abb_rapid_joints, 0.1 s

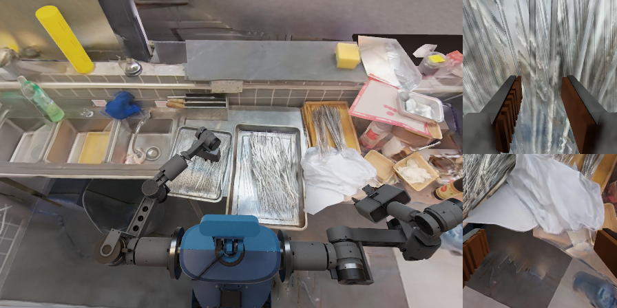R joints -102 3 112 -70 131 -8, 215 -490 336, 55 4 -84, 50 -82 29, 68. L joints -3 107 -25 -91 90 -24, 493 133 45, 5 -1 -100, -32 -95 0, 25. Camera -88 -15 1211, 47 2 -88, 2 -100 -1
T_ROB_R: MoveAbsJ [-102.1,2.8,111.5,-70.0,130.8,-8.0], vmax, fine, tool0;
T_ROB_R: g_MoveTo 68.0;
T_ROB_L: MoveAbsJ [-3.2,107.4,-24.9,-91.0,89.6,-23.9], vmax, fine, tool0;
T_ROB_L: g_MoveTo 25.3;

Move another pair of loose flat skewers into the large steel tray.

T_ROB_L: MoveAbsJ [-2.8,106.9,-26.0,-90.7,89.4,-24.7], vmax, fine, tool0;
T_ROB_L: g_MoveTo 25.0;
